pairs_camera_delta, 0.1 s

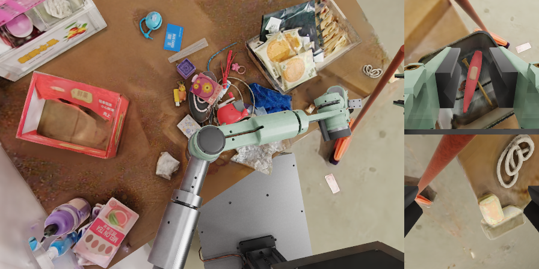R 648 -153 949, -13 -24 96, -13 -96 -26, 75. L 476 -90 948, 55 -3 84, 8 100 -2, 24. Camera 960, 9 -2 -100

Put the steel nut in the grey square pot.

R: rotation rx=+0.0 ry=+0.0 rz=+0.1 | L: position x=-1 y=+1 z=-4 grip=+1
